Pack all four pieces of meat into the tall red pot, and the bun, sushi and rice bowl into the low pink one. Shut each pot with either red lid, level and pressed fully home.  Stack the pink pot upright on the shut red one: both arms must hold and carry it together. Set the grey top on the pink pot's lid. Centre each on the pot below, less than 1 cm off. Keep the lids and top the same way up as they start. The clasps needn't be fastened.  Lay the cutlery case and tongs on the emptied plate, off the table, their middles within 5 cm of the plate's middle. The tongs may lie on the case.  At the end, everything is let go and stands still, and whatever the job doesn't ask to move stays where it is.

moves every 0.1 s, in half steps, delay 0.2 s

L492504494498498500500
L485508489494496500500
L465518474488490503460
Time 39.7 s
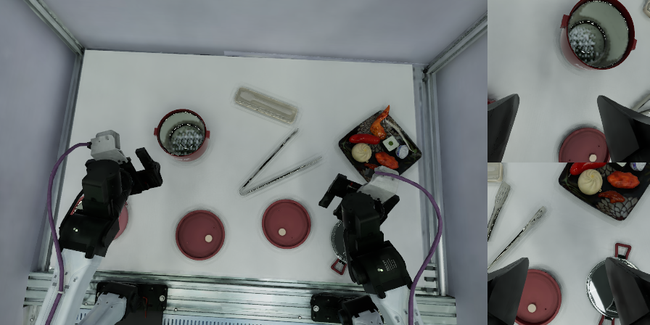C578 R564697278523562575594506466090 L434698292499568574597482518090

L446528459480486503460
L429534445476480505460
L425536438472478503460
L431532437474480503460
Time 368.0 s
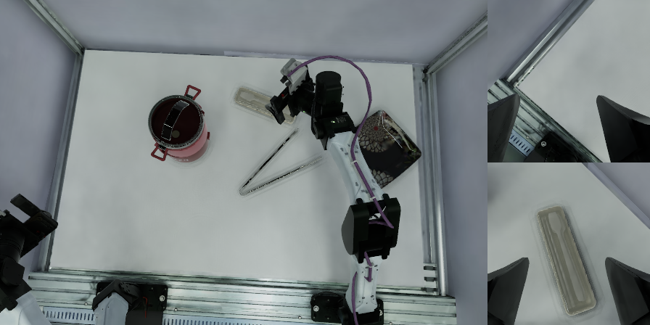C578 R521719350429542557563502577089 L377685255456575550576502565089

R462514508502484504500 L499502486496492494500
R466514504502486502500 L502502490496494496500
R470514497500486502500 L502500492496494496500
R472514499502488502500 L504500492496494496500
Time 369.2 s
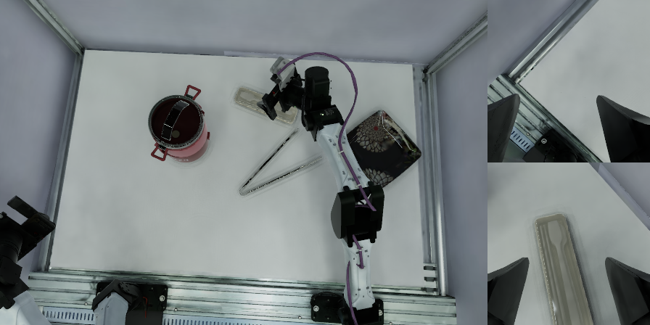C578 R515727355425541551557502582089 L376686254455576547574502567089

R480492497504492504500 L502498492496496496500
R480492497504492504500 L504498494498496496500
R480492497504492504500 L504498494498496496500
R480492497504492504500 L504498494
R480492497504492504500 L504498494
R482492497504492504500 L504498494
R482494497504492502500 L504498494
R486494499504494502500 L504498494
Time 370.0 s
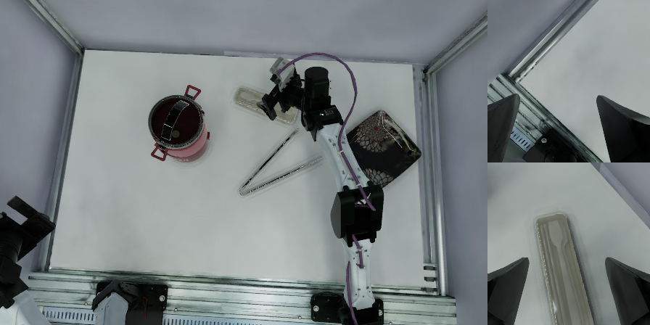C578 R515727355424541551557502582089 L376687254455576547574502568089

R492494500 L504496494
R496496502 L502496496
R496496502 L500492498
R496496502 L498490500
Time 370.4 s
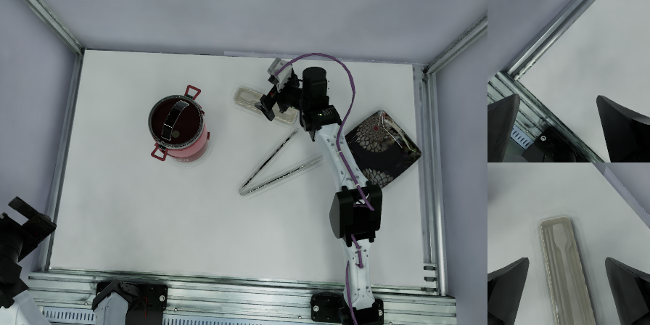C578 R513727354423540550555502583089 L376687253456577546573501568089

R496496502 L496490500
R496496502 L496488500
R496496502 L496488500
R496496502 L496488502
R496496502 L498488502
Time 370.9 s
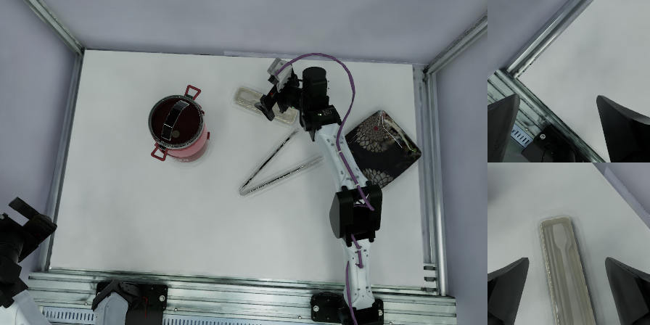C578 R513727354423540550555502583089 L376688252457578545573501568089

R496496502 L496488502
R498496500 L496488502
L498488502
L498488502
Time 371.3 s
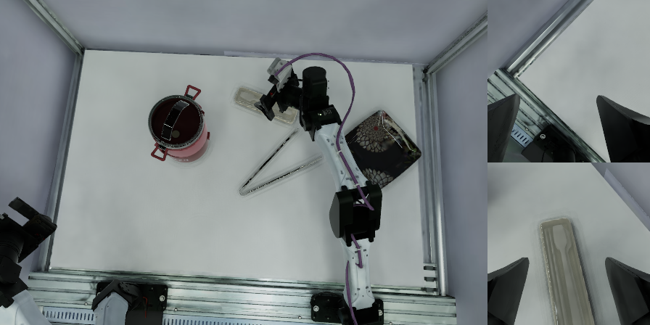C578 R513727354423539549554502584089 L376688252457578545573501568089

L498488502
R500504500 L498488502
R498510498 L498488502
R496524498500496500500 L498488502
R496542498 L498492502
R494562496498494500500
R496574494496494498500
